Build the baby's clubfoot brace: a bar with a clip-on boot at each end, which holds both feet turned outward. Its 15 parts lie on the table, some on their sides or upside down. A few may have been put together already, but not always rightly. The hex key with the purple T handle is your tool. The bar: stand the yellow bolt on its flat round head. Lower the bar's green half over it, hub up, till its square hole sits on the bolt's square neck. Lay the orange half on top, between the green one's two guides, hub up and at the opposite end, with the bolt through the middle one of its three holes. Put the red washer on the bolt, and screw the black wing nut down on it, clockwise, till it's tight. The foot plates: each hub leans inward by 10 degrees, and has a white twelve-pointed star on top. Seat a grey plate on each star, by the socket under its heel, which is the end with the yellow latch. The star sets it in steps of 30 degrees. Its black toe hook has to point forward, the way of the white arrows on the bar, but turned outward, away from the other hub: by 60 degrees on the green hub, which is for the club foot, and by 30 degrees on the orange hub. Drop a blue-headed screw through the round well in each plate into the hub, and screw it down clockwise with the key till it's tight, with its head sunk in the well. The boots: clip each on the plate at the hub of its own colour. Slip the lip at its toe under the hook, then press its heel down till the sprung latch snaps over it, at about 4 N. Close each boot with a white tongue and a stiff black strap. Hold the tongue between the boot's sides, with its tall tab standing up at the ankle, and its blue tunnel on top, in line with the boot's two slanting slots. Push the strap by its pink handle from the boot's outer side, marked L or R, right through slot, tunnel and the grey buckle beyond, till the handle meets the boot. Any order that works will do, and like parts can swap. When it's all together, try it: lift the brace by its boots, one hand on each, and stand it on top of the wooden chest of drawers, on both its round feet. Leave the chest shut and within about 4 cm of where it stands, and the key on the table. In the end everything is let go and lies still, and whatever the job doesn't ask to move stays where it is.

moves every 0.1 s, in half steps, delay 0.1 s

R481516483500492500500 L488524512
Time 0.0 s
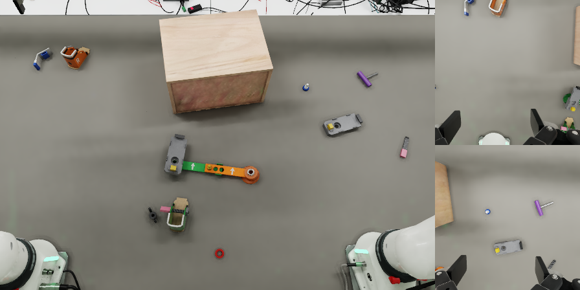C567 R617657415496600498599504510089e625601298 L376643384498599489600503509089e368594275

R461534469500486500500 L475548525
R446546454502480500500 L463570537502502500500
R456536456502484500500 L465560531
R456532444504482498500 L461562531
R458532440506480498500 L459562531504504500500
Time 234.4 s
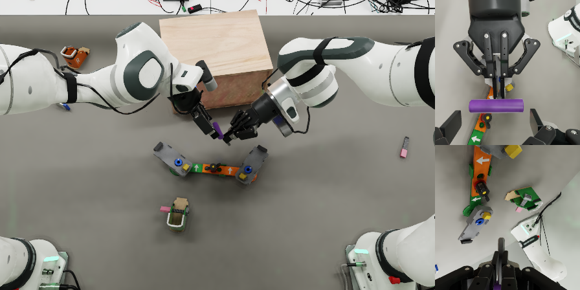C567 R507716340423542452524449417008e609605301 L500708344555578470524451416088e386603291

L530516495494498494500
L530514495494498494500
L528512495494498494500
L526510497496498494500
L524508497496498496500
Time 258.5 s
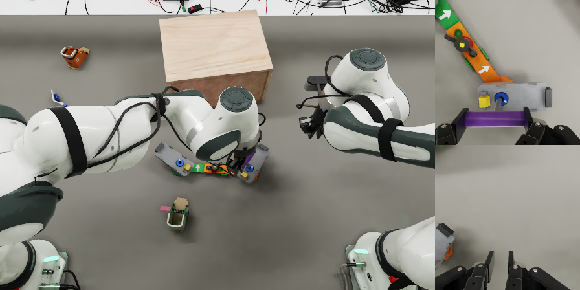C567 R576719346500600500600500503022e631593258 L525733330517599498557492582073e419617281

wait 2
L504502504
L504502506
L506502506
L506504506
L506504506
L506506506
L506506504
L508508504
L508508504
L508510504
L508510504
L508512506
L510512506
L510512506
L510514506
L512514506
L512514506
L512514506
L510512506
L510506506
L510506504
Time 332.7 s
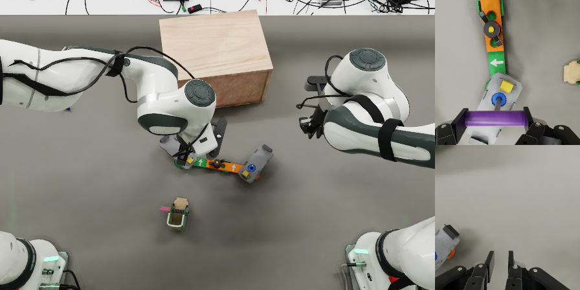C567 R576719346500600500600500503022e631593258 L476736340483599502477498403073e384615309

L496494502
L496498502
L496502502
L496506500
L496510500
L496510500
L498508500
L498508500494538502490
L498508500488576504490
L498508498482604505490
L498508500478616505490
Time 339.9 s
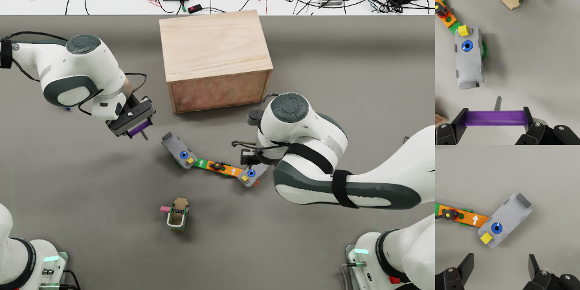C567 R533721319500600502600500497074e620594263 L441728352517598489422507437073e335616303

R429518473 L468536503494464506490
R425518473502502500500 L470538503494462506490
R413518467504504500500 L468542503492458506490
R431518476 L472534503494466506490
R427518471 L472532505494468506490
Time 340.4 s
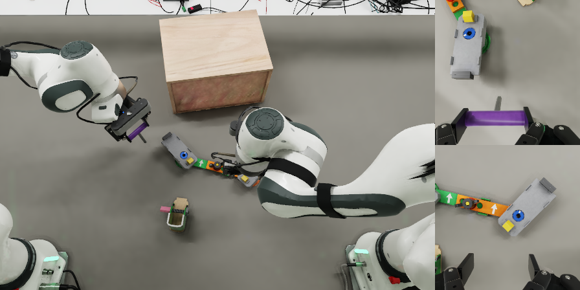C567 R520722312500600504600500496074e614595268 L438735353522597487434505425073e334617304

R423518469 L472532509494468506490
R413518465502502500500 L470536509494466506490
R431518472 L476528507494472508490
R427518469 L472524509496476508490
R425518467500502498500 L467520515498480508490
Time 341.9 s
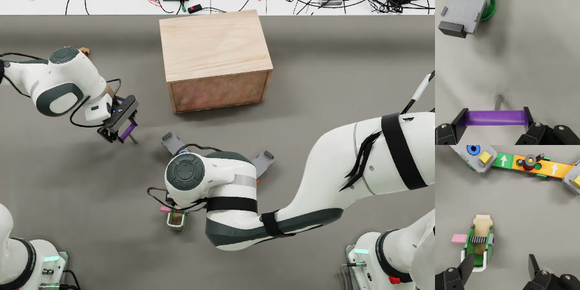C567 R484726291500600506600501492074e591605281 L426746358523596486448500414073e333619305

R415554463 L429532540517496529490
R423562471 L433532536515494529490
R439554482502504498500 L445524526513492526490
R458538495 L449526524513492526490
R474520505 L449524526513492526490
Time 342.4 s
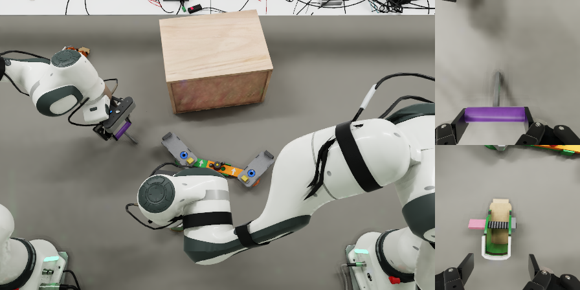C567 R473734283501600506600500490074e581612283 L419752362514599491447500415073e336618306

R486508510 L449520528515492525490
R490502510 L453516528513492522490
R494502508 L455510526513492520490
R494504508 L457506525513492518490
R496506504 L461500525511492516490
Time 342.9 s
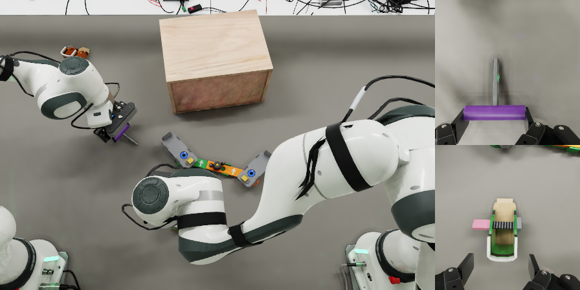C567 R472734284501600507599500489074e579614283 L416758364508600494447499415073e340619309

R496506502 L461498525511490516490
R496506500 L461498525511490516490
R496504500 L461500527511492516490
L461498525511492514490
L465492525511492514490
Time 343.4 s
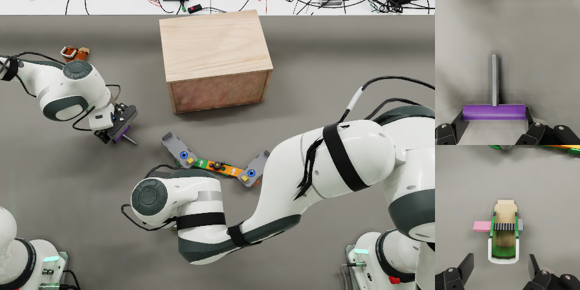C567 R471735285501600507599500489074e578615283 L415761364505600495447499415072e341619310

R500500500 L500500500500500500490
L500500500
hold
hold
hold
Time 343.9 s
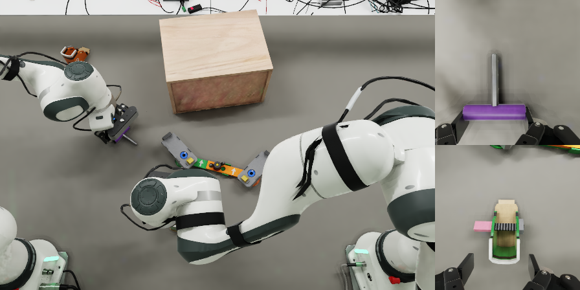C567 R471735285501600507599500489074e577615284 L415761364505600496445499416072e341620310

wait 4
R502520500
R502534500
R502540498
R500544498
R498540498
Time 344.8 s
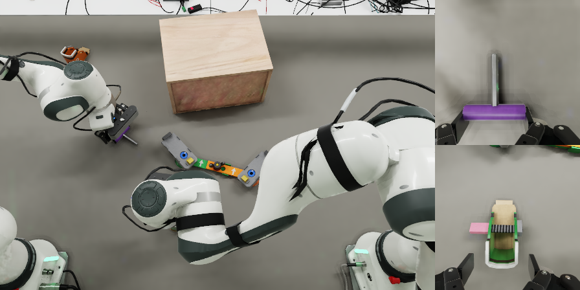C567 R472739285503600507599498489074e576616284 L415761364506600495447499415072e341620310

R498534498 L496500500
R498528498 L496500500
R498522498 L496500500
R498520498 L496500500
R498520498 L496500500
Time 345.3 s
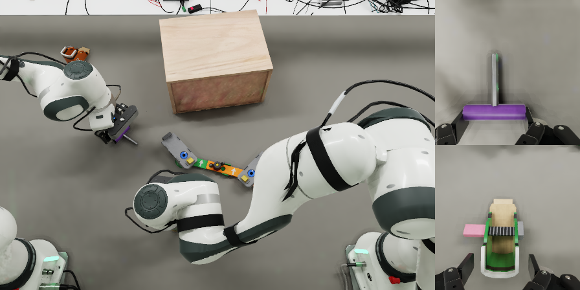C567 R472744285503600507599498489074e574619285 L415761364506600495447499415072e341620310

R498520498 L496500500
R498516498 L496500500
R498510498 L496500500
R498506498 L496500500
L496500500
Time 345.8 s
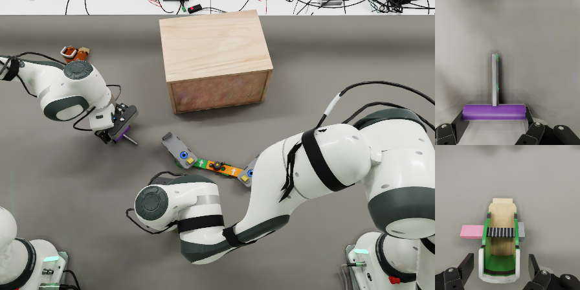C567 R471747285502600507599498489074e573620285 L415761364506600495447499415072e341620310

L496500500
L496500500
L496500500
R504498502 L496500500
R502496502 L496500500
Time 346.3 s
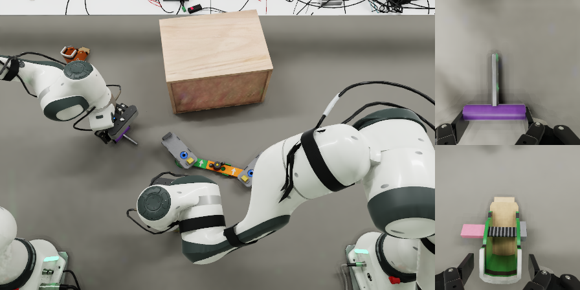C567 R471747284501600507599500489074e573620285 L415761364506600495447499415072e341620310

R502496502 L496500500
R502496502
R502496502 L496500500
R502496502 L496500500
R502496500500500500460 L496498500
R502496500500500500460 L496496502
R502496500500500500460 L496496502502502502515
R502496500500500500460 L496496502502502502515
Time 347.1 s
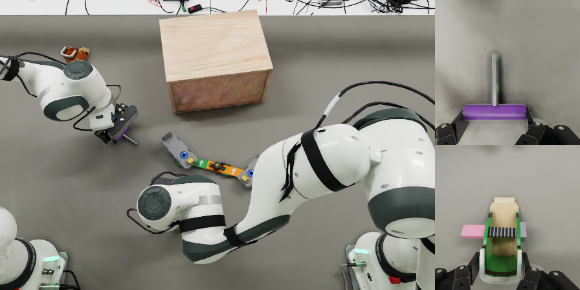C567 R471747285501600507599500489049e573619285 L415761364506600495447499415072e341620310

R504498500500500500460 L496496502502502502515
R502498500500500500460 L496496502502502502512
R502498500500500500460 L504492502
L510488500
L510488500
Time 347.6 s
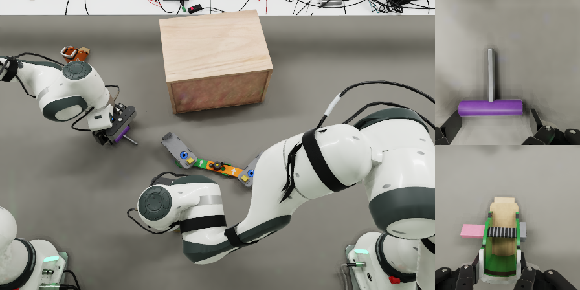C567 R472747285501600507599500489049e574619285 L414762364505600495447498415087e341620310

L508490500
L504492502
L498494502
L496496502
R500480500 L494470502
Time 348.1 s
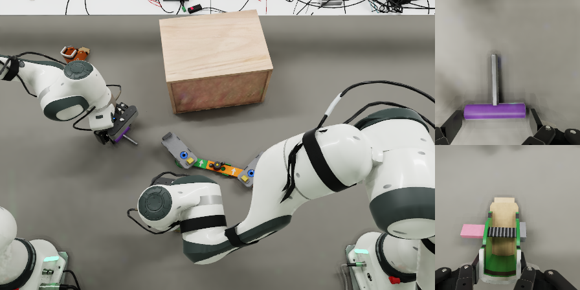C567 R472747285501600507599500489049e574619285 L415761364505600495446499416087e341619309

R498462502 L494444502
R500440508498496500490 L484424511500488502500
R504426512496492498490 L471416521500480502500
R511414522492478496490 L453422538500466502500
R513406532488468494490 L444428550500458502500
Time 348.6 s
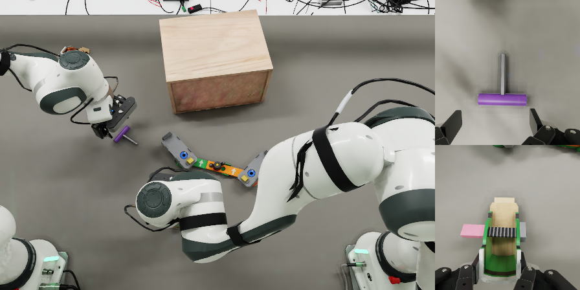C567 R471738287499600509600502493049e577615284 L414749368505600497452500412087e342614304

R512414546484460493490 L440444562500450502500
R512424558484456493490 L441452574500446500500
R505452542486466494490 L460468559498458500500
R502472546484466495490 L462474561498458498500
R500486552482462495490 L458478565498454498500
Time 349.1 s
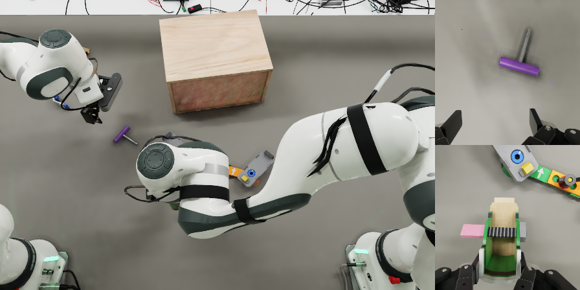C567 R474725299500600505599499515049e584611287 L405741377503600499477500403087e342609299

R499492542482468495490 L462482559498460498500
R496496554482466497490 L458482565498460498500
R494500560482464497490 L458480569498456498500
R488504550482468499490 L464484561498460498500
R488506558480466499490 L462484567498458498500
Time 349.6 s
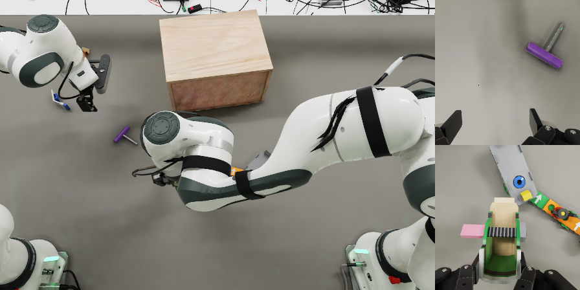C567 R477723313501600502593498536049e586612292 L397737388504600501502501400087e341610299

R486506564478462499490 L460486569496456498500
R484506551478468499490 L464490561496460498500
R482506559478466501490 L462490565496458498487
R484508563478462501490 L460494567496456496487
R482508551478468501490 L464498559496460496487
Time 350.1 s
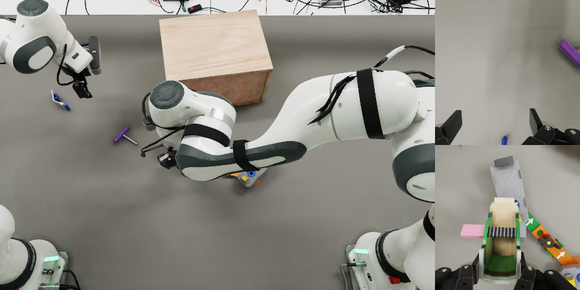C567 R479723327503600497583499555049e586615298 L389733398502600503525502403075e342611301

R482514557478466503490 L462502563496458494500
R482522563476464505490 L460506567494456494500
R482522553478468505490 L466510559494460492500
R481518531480478503490 L464516569494456492500
R478512507484488503490 L459522575494452490500
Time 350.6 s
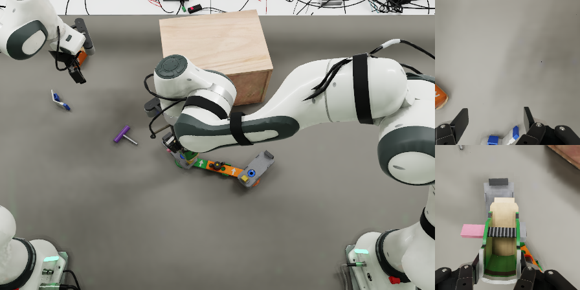C567 R480726340503600492572503570049e585620305 L381729408500600506547505412074e343612303

R476506491486492502490 L470526561492462490500
R479500485488494502490 L466532567492458488500
R482500487488496502490 L459536573492452488500e490560558
R484502491488496502490 L466538559492462490500e490554552
R484502495490498502490 L460540565494458490500
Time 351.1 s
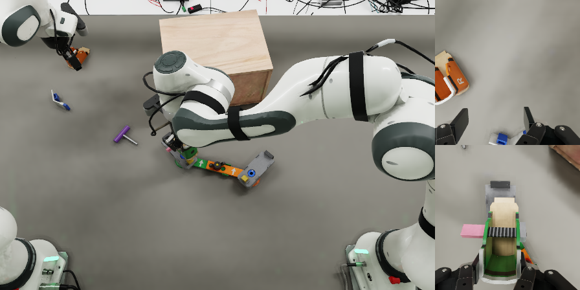C567 R479726339504599489570505571049e584623307 L374728419500600507568505427074e343616307

R488504500492500502490 L458542569494454490500
R492502502 L466542555492462492500
L462548559492462492500
L464552557492462490500
R502496498 L462552557492462490500
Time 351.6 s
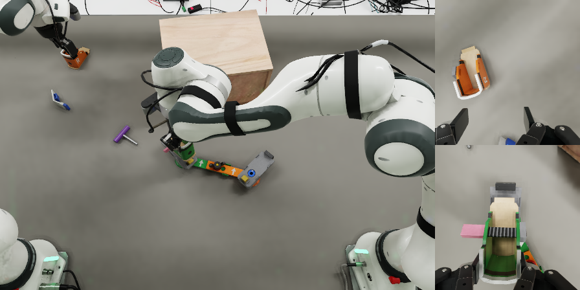C567 R477727339503599485570509571049e583625309 L368727429500600509582505444074e344620312

R502496496 L470554543492470492500
R504496498 L473554537492474492500
R504498498 L475554531492476492500
R504498500 L475552529492478492500
R504498500 L475552525492478494500
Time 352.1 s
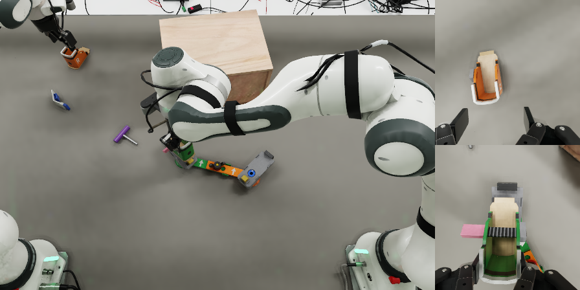C567 R476726339503599485570509571049e583625309 L364728436501600510590504456074e344625316

R504498500 L475552523490480494500
R504498500 L477554521490482494500
R504498500 L477554521492482494500
R504498500 L477556521492482494500
R504498500 L479556515492486494500
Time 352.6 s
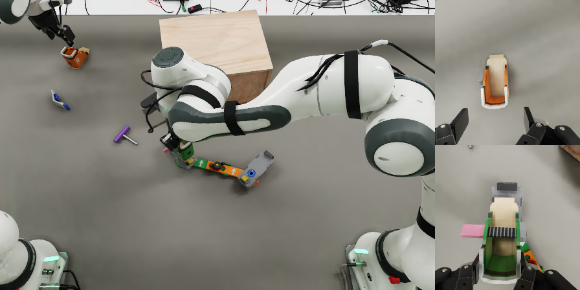C567 R476726339503599485570509571049e583625309 L362727439501599510593503463074e344627318

R504498500 L484556509490488494500
R504500500 L486556506490492494500
R504500500 L488556502490492496500
R504502500 L488556502492492496500
L488554502492492496500
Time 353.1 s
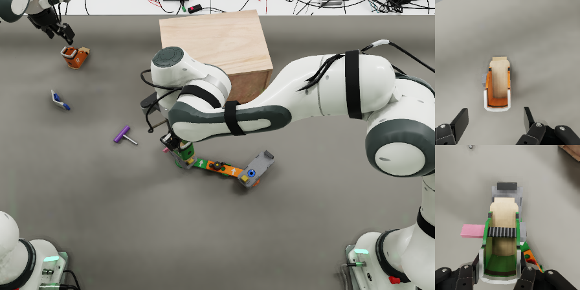C567 R477726339503599486569508571049e583625308 L361728440501600509594502465074e344629319

L490550502492494496500
L494540502494496496500
L498528502
L500514502
L500500500
